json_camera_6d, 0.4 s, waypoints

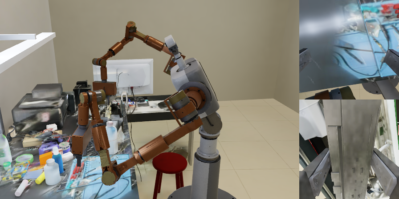R -308 23 1893, 0 95 31, -97 -7 22, 39. L -295 256 1187, -11 93 36, 5 -35 93, 84. Base. Camera 854, 0 -94 -34
{"right": {"position": [-0.308, 0.023, 1.893], "rotation": [-0.227, 0.299, -0.927, -0.974, -0.065, 0.218], "gripper": 0.039}, "left": {"position": [-0.295, 0.256, 1.187], "rotation": [-0.992, -0.123, 0.010, 0.053, -0.352, 0.935], "gripper": 0.084}, "base": [0.000, 0.000, 0.000]}

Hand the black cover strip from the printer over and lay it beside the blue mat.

{"right": {"position": [-0.348, 0.028, 1.852], "rotation": [-0.580, 0.283, -0.764, -0.815, -0.202, 0.543], "gripper": 0.033}, "left": {"position": [-0.296, 0.256, 1.187], "rotation": [-0.992, -0.124, 0.009, 0.053, -0.353, 0.934], "gripper": 0.084}, "base": [0.000, 0.000, 0.000]}
